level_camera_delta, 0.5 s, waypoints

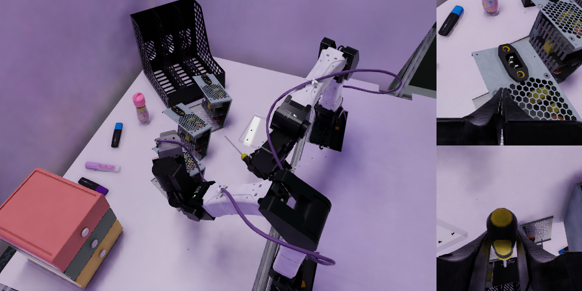R 109 828 542, -22 98 -2, -83 -20 -53, 26. L -145 773 543, -29 21 94, 96 0 29, 0. Camera 942, 0 80 60, 100 0 0

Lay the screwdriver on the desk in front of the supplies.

R523559505517486486474 L500494500500500500501
